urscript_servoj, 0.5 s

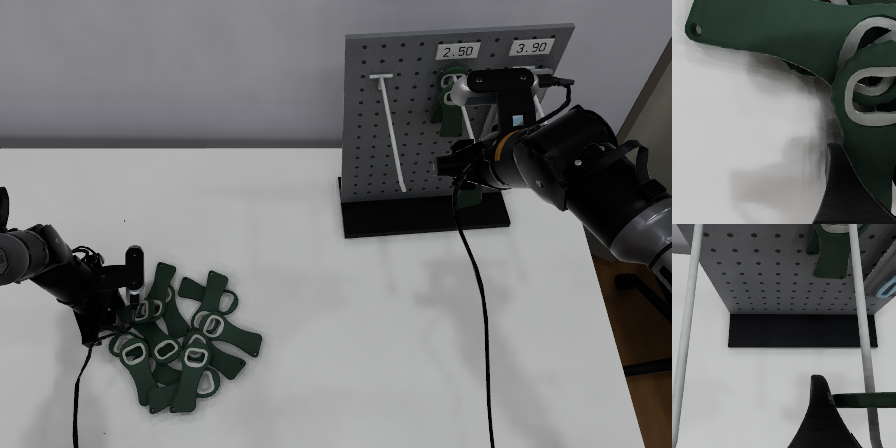R joints 25 95 -85 -17 50 27, 426 -160 320, 59 5 -80, 9 -100 0, 45. L joints 14 123 -67 -14 37 105, 358 363 19, 3 -13 -99, -98 -18 -1, 30. Camera 7 23 844, 53 -1 -84, -1 -100 1
servoj([0.4411, 1.6516, -1.4897, -0.2898, 0.8679, 0.4684]) # right
rq_move(140) # right
servoj([0.2527, 2.1530, -1.1643, -0.2401, 0.6396, 1.8386]) # left
rq_move(179) # left

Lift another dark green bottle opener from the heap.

servoj([0.3547, 2.0208, -2.0177, -0.2073, 0.9693, 0.3228]) # right
rq_move(173) # right
servoj([0.1674, 1.9980, -1.1436, -0.1469, 0.7488, 1.6311]) # left
rq_move(214) # left
